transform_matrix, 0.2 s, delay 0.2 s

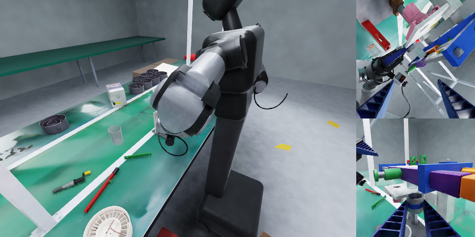R 258 -1 160, 65 73 21, 75 -66 1, 28. L 208 108 222, 44 -87 -23, 74 20 64, 77. Camera -163 769 644, 41 -72 -56, -87 -50 0
right matrix: -0.153 0.747 0.647 0.258 -0.150 -0.665 0.732 -0.001 0.977 0.015 0.214 0.160; gripper: 0.028
left matrix: 0.512 0.739 0.438 0.208 0.450 0.203 -0.869 0.108 -0.731 0.642 -0.229 0.222; gripper: 0.077

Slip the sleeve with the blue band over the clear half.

right matrix: -0.157 0.746 0.647 0.265 -0.148 -0.665 0.732 0.008 0.976 0.019 0.215 0.164; gripper: 0.000
left matrix: 0.512 0.740 0.435 0.207 0.449 0.200 -0.871 0.107 -0.732 0.641 -0.230 0.222
